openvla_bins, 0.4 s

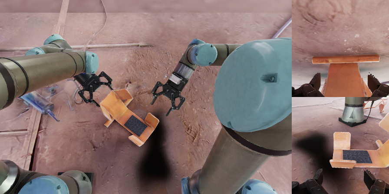R 61 53 743, -51 83 22, -80 -55 25, 78. L -173 10 751, 62 73 29, 67 -69 29, 87. Camera 766, -1 -40 -92

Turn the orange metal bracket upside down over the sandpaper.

124 135 131 126 126 129 226 134 134 131 124 130 127 254
